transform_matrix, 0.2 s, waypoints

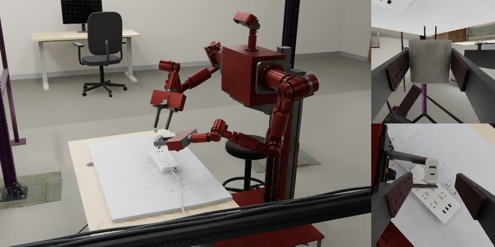R 435 -62 196, 39 36 -85, 68 -73 0, 56. L 453 -36 127, 65 -71 -27, 73 68 -1, 47. Camera 938 1679 870, -32 -88 -34, -94 34 0
right matrix: 0.616 0.683 0.391 0.435 0.579 -0.730 0.363 -0.062 0.534 0.003 -0.845 0.196; gripper: 0.056
left matrix: -0.187 0.734 0.653 0.453 0.191 0.679 -0.709 -0.036 -0.964 -0.008 -0.267 0.127; gripper: 0.047

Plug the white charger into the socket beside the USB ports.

right matrix: 0.626 0.679 0.384 0.441 0.576 -0.734 0.360 -0.053 0.526 -0.004 -0.850 0.177; gripper: 0.055
left matrix: -0.183 0.735 0.653 0.454 0.186 0.678 -0.711 -0.038 -0.965 -0.009 -0.261 0.131; gripper: 0.004
